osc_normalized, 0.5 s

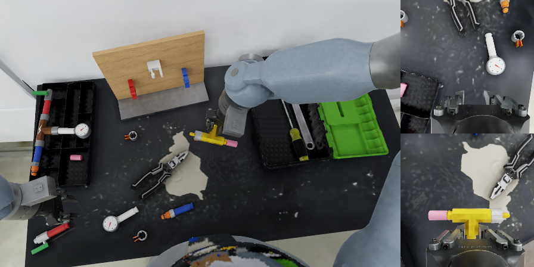R 415 -63 93, 2 21 -98, 28 94 20, 24. L 241 340 90, 2 -20 -98, -98 -20 2, 38. Camera 111 15 940, 34 -4 -94, -12 -99 0

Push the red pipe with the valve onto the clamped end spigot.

[0.000, 0.000, 0.000, 0.000, 0.000, 0.000, 1.00, -0.175, 0.333, -0.080, 0.040, -0.089, 0.117, 0.26]
